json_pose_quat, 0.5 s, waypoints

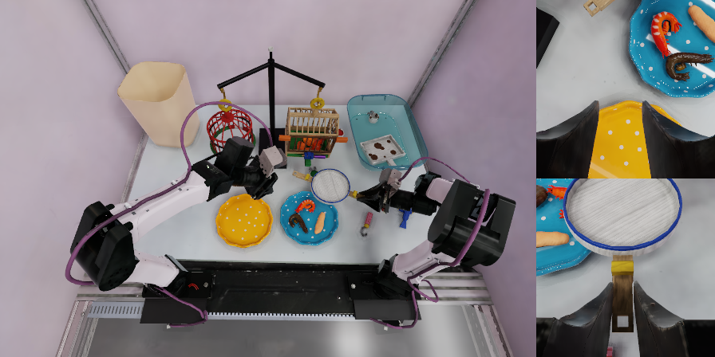R 266 -269 83, 42 86 -28, 91 -41 7, 17. L 270 33 153, 34 -67 -66, -90 -44 -1, 38. Camera -123 9 849, 51 3 -86, 1 -100 -3
{"right": {"position": [0.266, -0.269, 0.083], "rotation": [0.301, -0.663, -0.450, -0.518], "gripper": 0.017}, "left": {"position": [0.270, 0.033, 0.153], "rotation": [0.214, 0.772, -0.483, 0.354], "gripper": 0.038}}

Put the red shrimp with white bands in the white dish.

{"right": {"position": [0.276, -0.299, 0.056], "rotation": [0.308, -0.684, -0.401, -0.526], "gripper": 0.000}, "left": {"position": [0.251, -0.036, 0.093], "rotation": [0.176, 0.821, -0.320, 0.438], "gripper": 0.037}}
